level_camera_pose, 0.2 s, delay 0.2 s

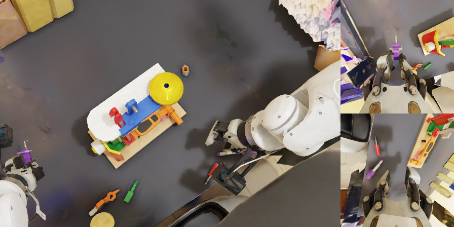R 113 872 171, -46 89 4, -78 -42 47, 41. L -316 824 107, -12 87 48, 97 0 25, 12. Camera 1001, 0 96 27, 100 0 0
R528718293454589504422458547041 L421706277488587548597500525012

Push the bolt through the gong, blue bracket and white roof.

R534721293471595510431472567041 L421706277488587548597500525000
